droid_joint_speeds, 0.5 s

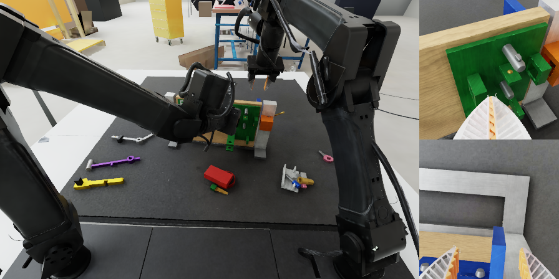R joints 22 132 144 -89 5 20, 462 -153 225, 25 0 -97, -7 -100 -1, 40. L joints -50 96 52 19 -19 -8, 340 -57 191, 78 -48 -40, -52 -85 -1, 0. Camera -123 -2 487, 76 2 -65, 2 -100 0

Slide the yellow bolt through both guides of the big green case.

[0.00, 0.00, 0.00, 0.00, 0.01, -0.01, 0.56, 0.00, 0.00, 0.00, 0.00, 0.00, 0.00, 1.00]
